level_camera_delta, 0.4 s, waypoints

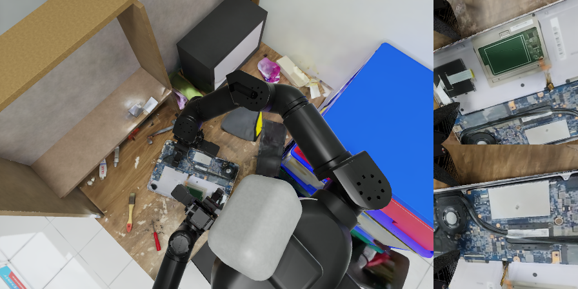R -156 1084 274, -23 97 -10, -38 -19 -90, 92. L -24 1077 74, 11 96 26, 62 -27 73, 92. Camera 1092, 0 96 29, 100 0 0

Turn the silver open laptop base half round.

R499500496499499500500 L487502494497496502499
